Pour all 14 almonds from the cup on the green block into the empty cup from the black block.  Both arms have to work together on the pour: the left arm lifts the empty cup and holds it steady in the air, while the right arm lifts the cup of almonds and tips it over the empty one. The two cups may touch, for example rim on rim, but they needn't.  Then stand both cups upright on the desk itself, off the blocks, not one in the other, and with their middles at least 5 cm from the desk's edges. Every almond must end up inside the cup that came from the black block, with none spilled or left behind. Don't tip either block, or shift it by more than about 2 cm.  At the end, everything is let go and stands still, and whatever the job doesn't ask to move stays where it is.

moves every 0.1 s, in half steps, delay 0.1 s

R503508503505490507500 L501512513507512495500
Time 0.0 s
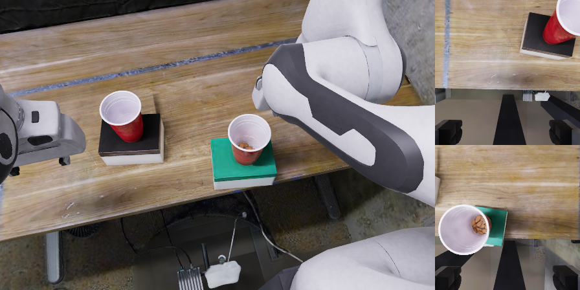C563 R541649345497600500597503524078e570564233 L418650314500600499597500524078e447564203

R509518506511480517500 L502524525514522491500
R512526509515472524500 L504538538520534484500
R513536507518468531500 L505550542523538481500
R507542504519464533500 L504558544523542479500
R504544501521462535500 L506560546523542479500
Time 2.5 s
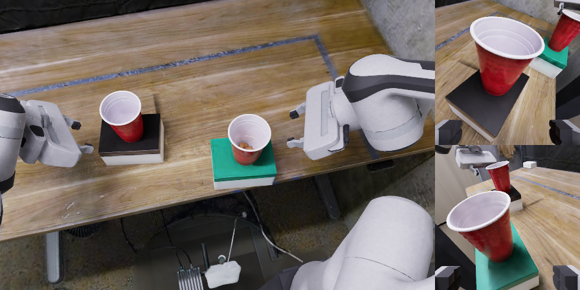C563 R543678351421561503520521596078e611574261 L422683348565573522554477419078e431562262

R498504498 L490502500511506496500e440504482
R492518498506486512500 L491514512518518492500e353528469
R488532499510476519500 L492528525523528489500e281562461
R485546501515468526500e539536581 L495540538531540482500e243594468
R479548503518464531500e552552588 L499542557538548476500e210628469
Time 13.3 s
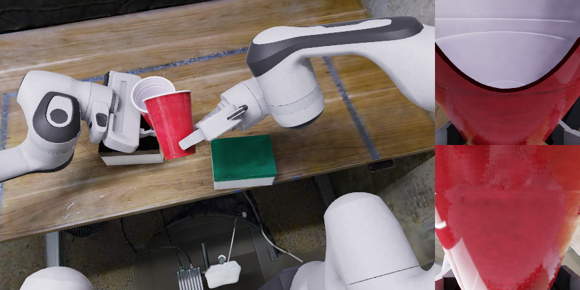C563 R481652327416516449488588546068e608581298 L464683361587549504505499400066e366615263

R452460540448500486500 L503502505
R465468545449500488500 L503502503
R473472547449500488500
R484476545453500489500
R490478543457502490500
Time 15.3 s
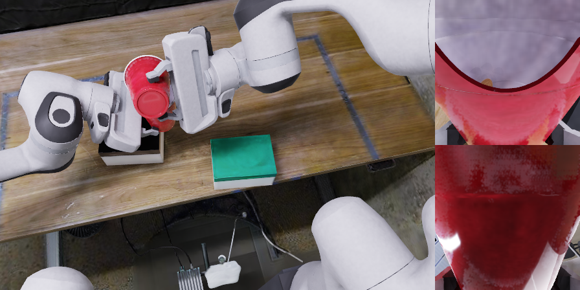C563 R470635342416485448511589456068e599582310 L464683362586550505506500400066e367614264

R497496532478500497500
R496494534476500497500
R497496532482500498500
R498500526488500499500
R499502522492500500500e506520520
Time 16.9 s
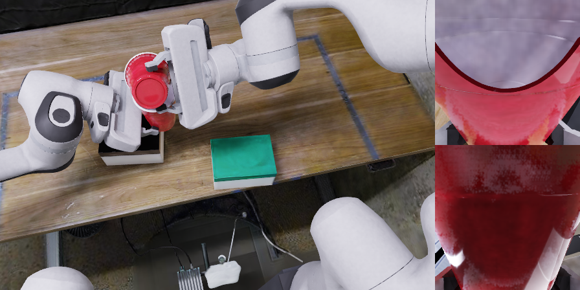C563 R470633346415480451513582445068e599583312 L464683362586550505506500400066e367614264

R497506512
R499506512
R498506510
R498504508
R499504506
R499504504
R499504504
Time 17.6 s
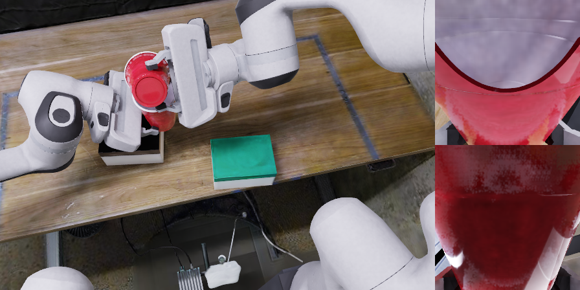C563 R470633347415479451512582444068e599584312 L464683362586550505506500400066e367614264

R499504504
R499504504
R499504504
R499504504
R500504502
R500504500
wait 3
R509498488516498502500
R516492477530498505500
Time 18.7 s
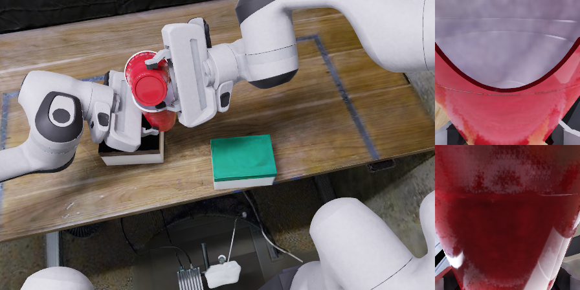C563 R469633348415480451512582444068e599584313 L464683362586550505506500400066e367614264

R531490470545500510500
R544490467553500512500
R561508467557502513500
R569526468559502513500
R581542477555502512500 L488500499
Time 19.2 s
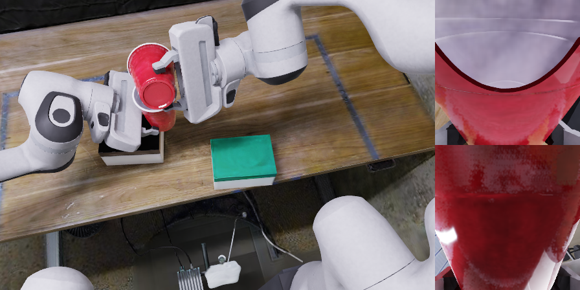C563 R474632345416488446507594467068e602583308 L464683362586550505506500400066e367614264

R587548487553500512500 L477502501
R580542491543500510500 L471502500
R584538499539498509500 L462504497
R587538503535498510500 L454504496
R593542507535496510500e532508466 L448504494
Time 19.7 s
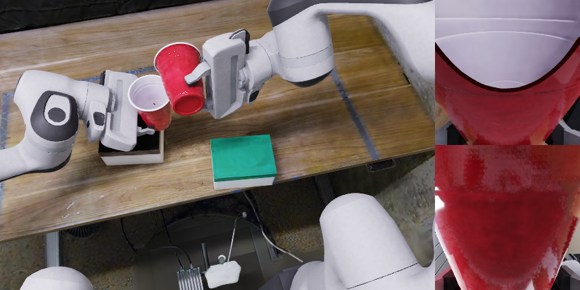C563 R488640347416499446502600496068e609583302 L461684362586550506507499400066e366614263

R573532502524496510500e527506473 L460502495
R572528506524496510500 L454502494
R573528511526496512500 L450504495
R582532517530496511500 L439506496
R569522514523496509500 L449504497
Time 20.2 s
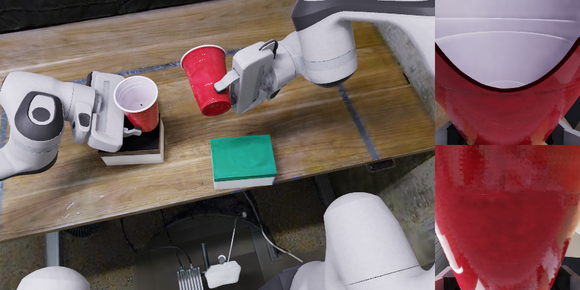C563 R501647350416507447499599514068e613585298 L453684362586550506507499400066e365614259

R572524516522496511500 L444504495
R574526517524494512500 L442506495
R583534521528494512500 L433506495
R569524514522496511500 L448504496
R570526516524496512500 L443504497
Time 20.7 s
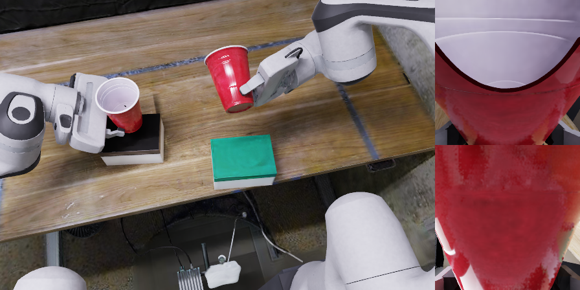C563 R513654356416512448496596529068e616588297 L442686362586550506507499400066e364615255

R572530516528496512500e532530487 L441506497
R578538520534494512500e536534488 L433508497
R563524512526496512500 L448506496
R563528512526496514500 L443506497
R565534513527494514500 L441506497
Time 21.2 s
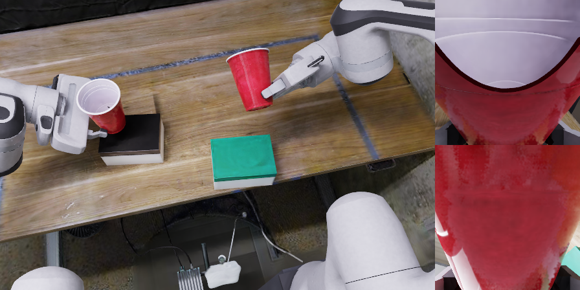C563 R525662361415518450493589545068e621593296 L431687362587550506507499400066e363616251

R572544518534494514500 L433506497e488524479
R559530511526494512500 L445504498e490526481
R558532515526496514500 L443506497
R560536516527494514500 L441508497
R567546521532494513500 L433510497
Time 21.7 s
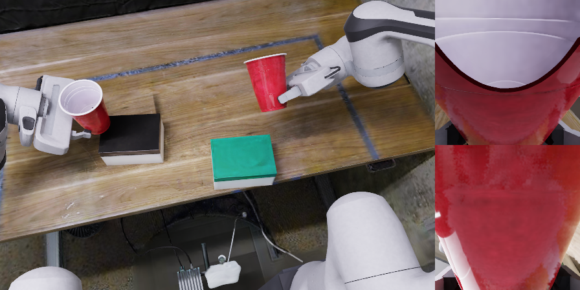C563 R535671366415523453489580559068e625598296 L421688362587549506507499400066e362618249

R556536517524494512500 L445508498
R553540518528496512500 L443514497e491534486
R550546522532494513500e527554498 L441518497e491538488
R552552524536494514500e529558500 L437522498
R546564531542496516500 L433536499
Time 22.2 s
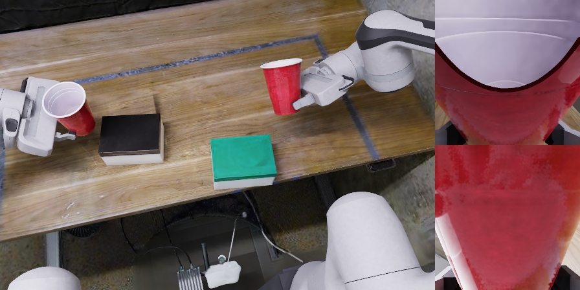C563 R545680370414528457485567572068e628605296 L411690362587549506507499400066e361621247

R538574533547498517500 L433548499
R523558526538498515500 L449542499
R514558522540498515500 L463552500e492558500
R510562519545496516500 L475562502e492562506
R511568513554498516500 L487572505
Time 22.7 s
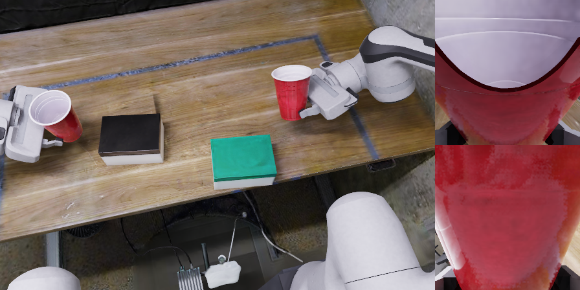C563 R551693375412531463481547586068e633616297 L401697361587549506507499400066e360627247

R511572507558498517500 L492580506
R511570498560498518500 L497580505
R512562491560500518500e533578452 L496574507
R511538488544500516500e527560453 L494550509
R509528486532502513500 L491534510503502507500
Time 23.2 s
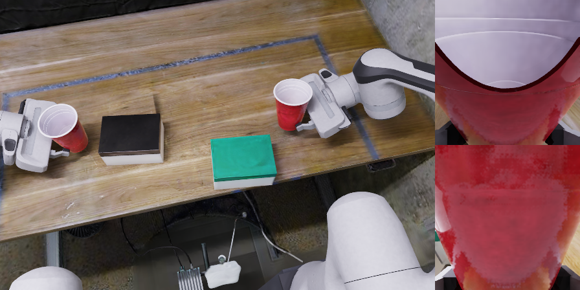C563 R552708377411536472476516596068e636626296 L401711361588548505506499400066e359636249

R507524487524502512500 L491524510503500507500
R505524489521502507500 L490520510502500509500
R505514489515500505500 L490516508502500509500
R504510491511500505500 L490518506502500509500
R506508493509500504500 L490518506503500507500
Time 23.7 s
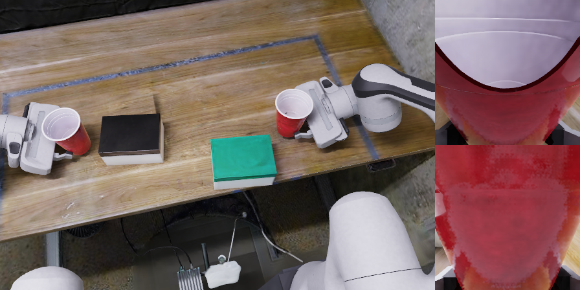C563 R552715376409534476476504597068e638634293 L401715361588547505506499400066e359639250

R510510494508500502500 L492518506503500507500
R509506496508500502500 L492514508503500507500
R509508498506500501500 L492514508503500507500
R509508498506500501500 L492516508502500509500
R509512498 L492518508502500509500
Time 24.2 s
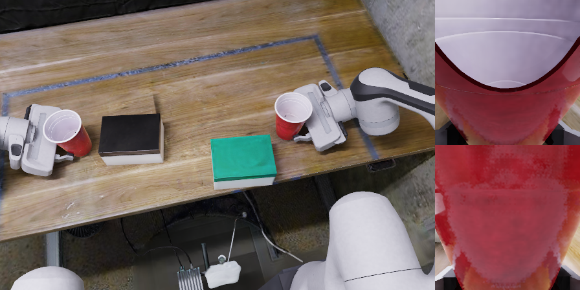C563 R552717375409534477476503597068e638636293 L401717361588547505506499400066e359641250

R508510500 L492514508502500509500
R508506500e500490502 L492510508503500507500
R506502501e500488502 L492506508503500507500
R508502502 L490506508502498509500
R508502502 L490504506500498508500
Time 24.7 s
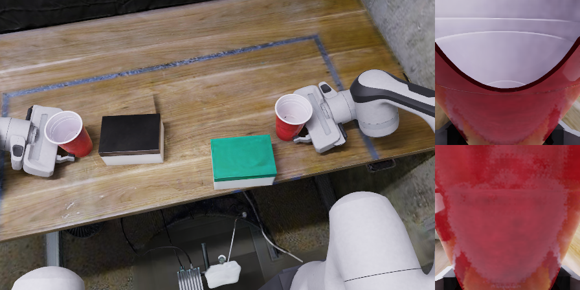C563 R552718375409534477476502597068e638636293 L401719361588547504505499400066e359641251

R508502500 L490504506500498508500
R508502500 L490504506500500508500
R508502500 L490504506500500508500
R508502500 L490504506500498508500
R508502500 L490504506500500508500
R508502500 L490504506500500508500
R508500502 L490504506500500508500
R506500501 L490504506500498508500
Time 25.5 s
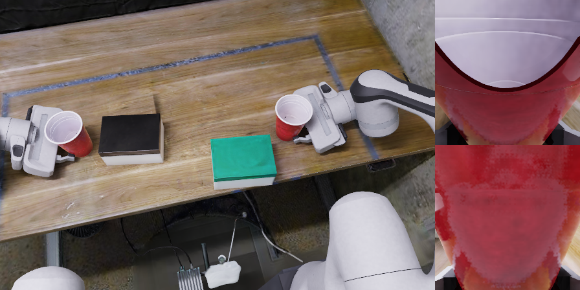C563 R552718375409533477476500597068e638636293 L401719361588547504505499400066e359641251

R506500501 L490504506500498508500
R506500499 L490504506500498508500
R506500499 L490504506500498508500
R506500499 L490504506500498508500
R506500499 L492504506501498506500
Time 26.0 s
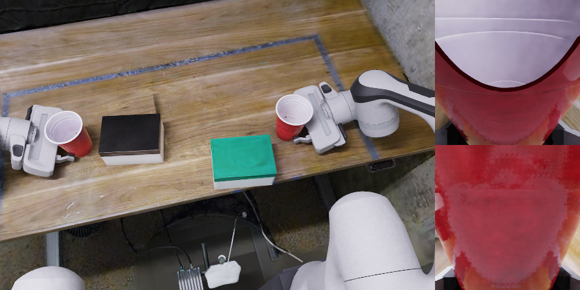C563 R552718375408533478476500597068e638636293 L400719361588548504505500400066e359641251

R506500499 L495504503
R506500499 L496504501
R504500499 L498504500
L498504500
L498504500
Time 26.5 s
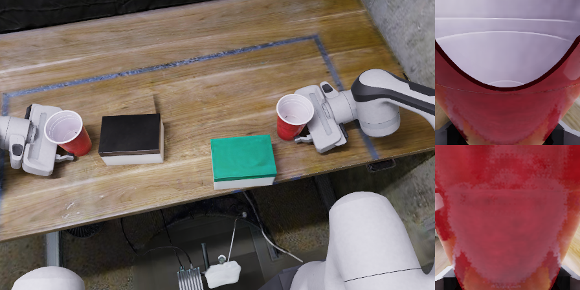C563 R553718375409534478476500597068e638635293 L400719362587549505506501400066e359641251

L498504500
hold
hold
hold
R498500498500500500514 L498502500500500502514
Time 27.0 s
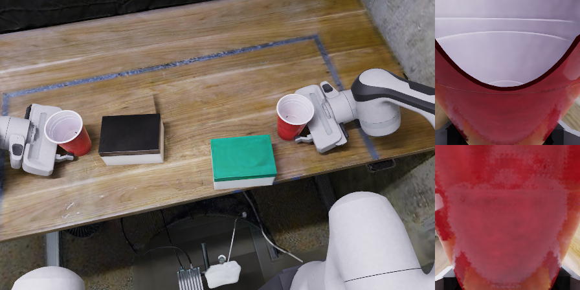C563 R553718375409534478476500597068e638635293 L400719362587549505506500400066e359641251

R498500498500500500511 L498502500500500502513
R497500497500500502509 L500502500498500500509
R494492501
R493488503 L504496499
R493486505 L506494499
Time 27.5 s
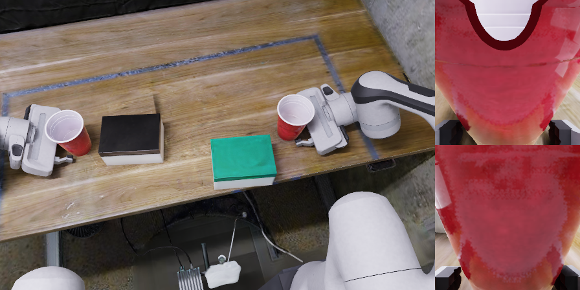C563 R554720374409535478477501597078e638635293 L399720362586551505506500400077e359641251

R493486505 L506494499
R493486505 L506494499
R514480509 L488490497
R538474515 L470484497
R565466519502500500500 L448476494
R586460519 L430468490498502498500
R573464511 L445466490
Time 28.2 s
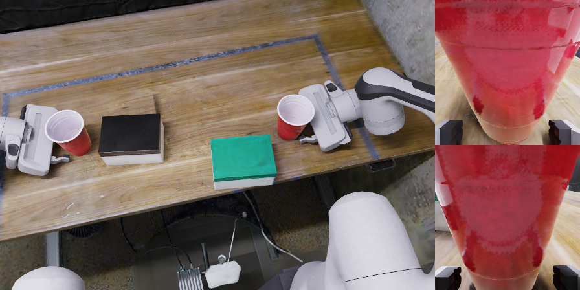C563 R558719377409536479477500597078e638634293 L395720363586551506507500400077e359641251

R564442506502498490500 L447444488501504504500
R552422504505498479500 L452424487500506510500
R530400496506496464500 L468398487499506522500
R513390487504496454500 L483378484496506534500e503394468
R499390475505498444500e470350458 L503368478492506543500e508372465
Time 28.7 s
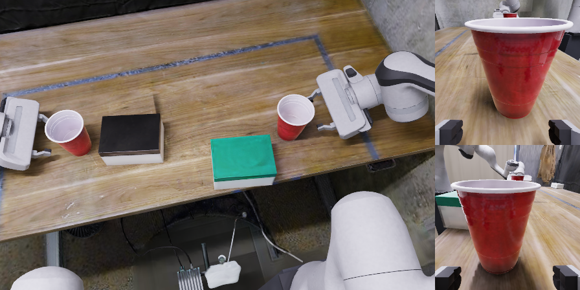C563 R568708382412544482478497597078e637625290 L385711364583556508509502400077e359636250

R493398470506498438500e459346454 L518366475491506547500
R491404465506500436500 L523376472491504547500
R496408464508502438500 L523388470493504548500
R501418467507504442500 L519410470493502541500
R507428469506506446500 L515428471494502536500
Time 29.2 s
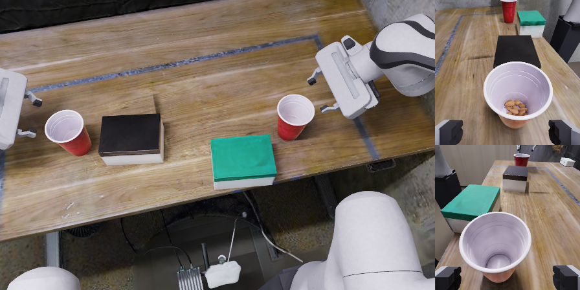C563 R565687381430570484474497597078e631601285 L387688365566575505506501400077e361618247

R512458472503506460500 L509458471494500525500
R516482477500506471500 L506482473496500516500
R519502482498506483500 L503496476498500508500
R518506486498508489500 L505502479
R515506489499508494500 L504502480
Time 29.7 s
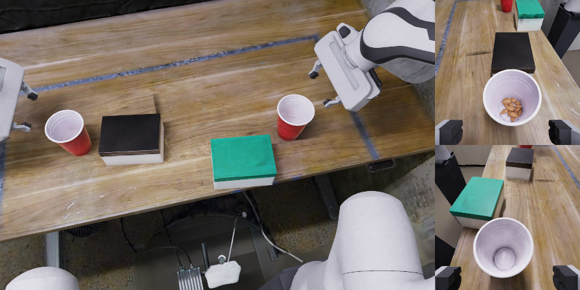C563 R564679379444581485473499596078e622587282 L388681364557582503506500400077e365607246

R514504491499508494500 L504502482
R512504491499508494500 L505502485
R512504492499506494500 L505500487e508482492
R512504492499506494500 L505500487e508482494
R512504492499506494500 L505500485
R512502492499506496500 L505500485
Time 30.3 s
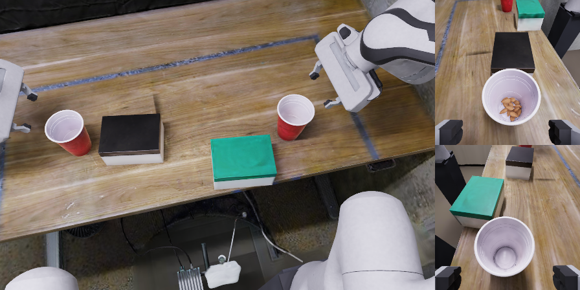C563 R564680379444582485474500597078e622587281 L388681363557582504506501400077e365607245

R512502492499506496500 L505500485
R510502492501506496500 L504500484
R508500494501506496500 L504500484
R505500495 L504500484
R505500495 L504500484
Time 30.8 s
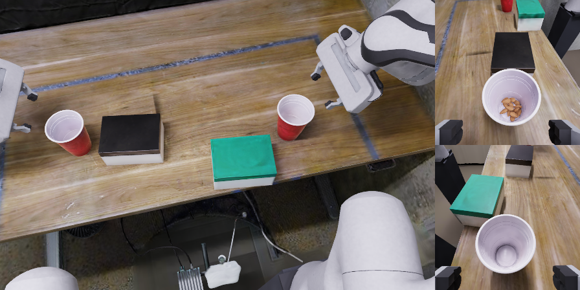C563 R565680378445582486475500597078e622587281 L388681363557582504506501400077e365607245

R505498495 L504500484
R505498495 L503500486
R505498495 L503498488
R505498495 L504498493
R505498495 L503498497
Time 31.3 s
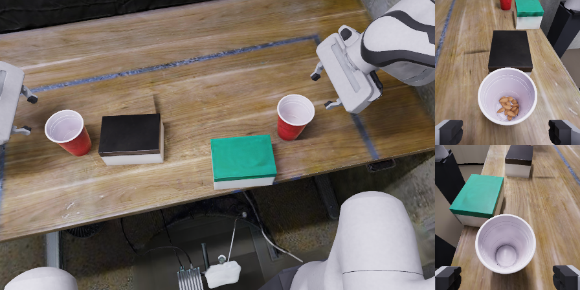C563 R565680378445582486475500597078e622587281 L388681362555583503506500400077e365606244

R505498495 L502498498
R503498497
L502496500
L502496500
hold
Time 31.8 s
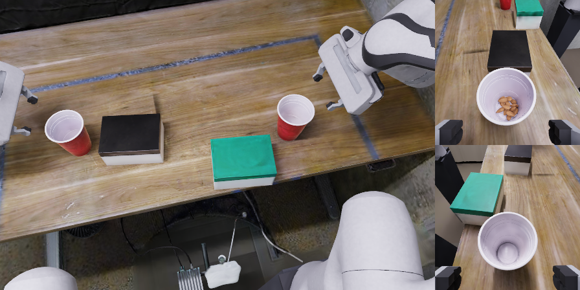C563 R566680378446583487477500597078e622587279 L388681361555583503506500400077e366605244

hold
hold
hold
hold
hold
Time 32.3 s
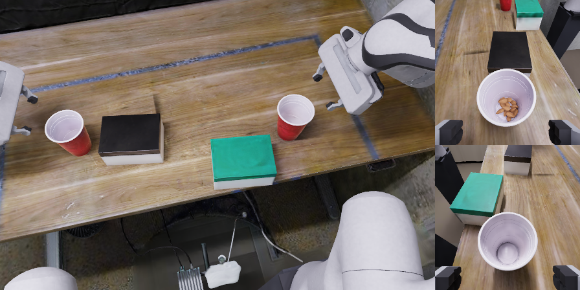C563 R566680378446583487477500597078e623587279 L388681361556583503506500400077e366605244

hold
hold
hold
hold
hold
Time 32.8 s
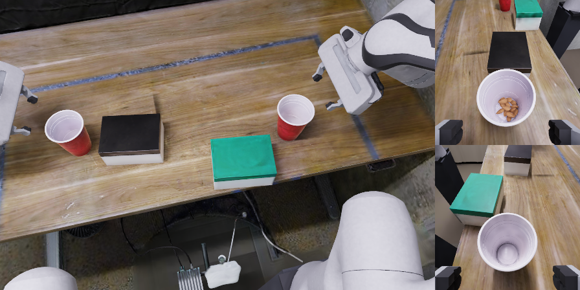C563 R566680378446583487477500597078e623587279 L388681361556583503506500400077e366605244

hold
hold
hold
hold
hold
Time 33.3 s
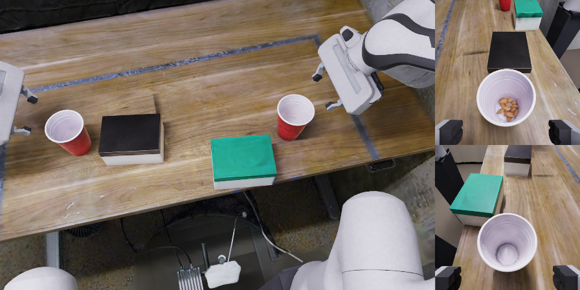C563 R566680378446583487477500597078e623587279 L388681361556583503506500400077e366605244

hold
hold
hold
hold
hold
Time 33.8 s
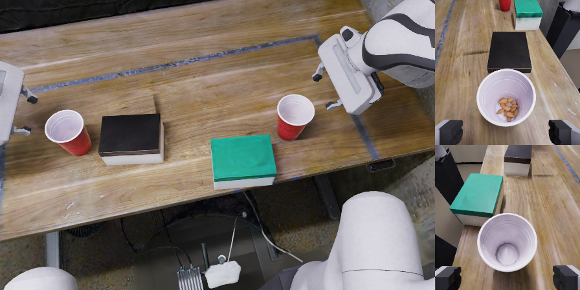C563 R566680378446583487477500597078e623587279 L388681361556583503506500400077e366605244

hold
hold
hold
hold
hold
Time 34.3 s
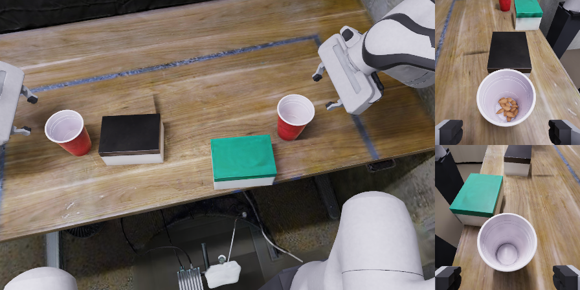C563 R566680378446583487477500597078e623587279 L388681361556583503506500400077e366605244

done
